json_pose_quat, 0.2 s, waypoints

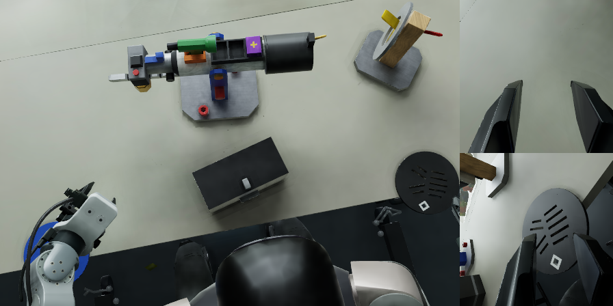R 83 -363 53, 84 -7 -53, -49 -49 -72, 28. L 224 228 78, 66 -38 -64, -71 -60 -38, 39. Camera 77 42 933, 20 -4 -98, -21 -98 0
{"right": {"position": [0.083, -0.363, 0.053], "rotation": [0.217, -0.745, 0.458, -0.434], "gripper": 0.028}, "left": {"position": [0.224, 0.228, 0.078], "rotation": [0.002, 0.787, -0.448, 0.423], "gripper": 0.039}}

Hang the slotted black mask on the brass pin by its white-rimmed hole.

{"right": {"position": [0.049, -0.354, 0.026], "rotation": [0.329, -0.558, 0.553, -0.524], "gripper": 0.026}, "left": {"position": [0.219, 0.183, 0.096], "rotation": [-0.041, 0.599, -0.633, 0.489], "gripper": 0.036}}
